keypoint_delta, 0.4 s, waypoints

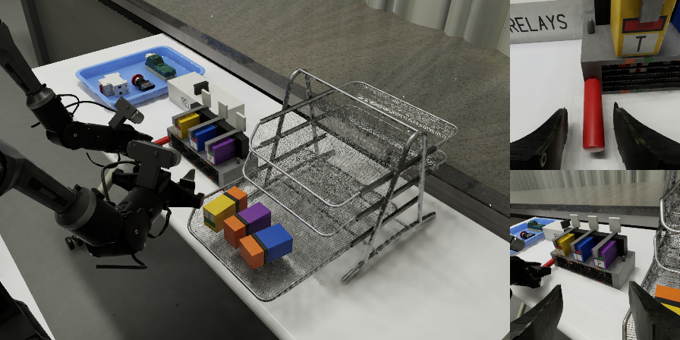R -140 540 706, 25 20 95, 95 12 -27, 54. L -239 678 986, 65 50 57, 63 6 -78, 41. Camera 704, 0 61 79, 100 -1 0

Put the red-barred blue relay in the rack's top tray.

R457523575537503499539488474 L465406485508498485505506494
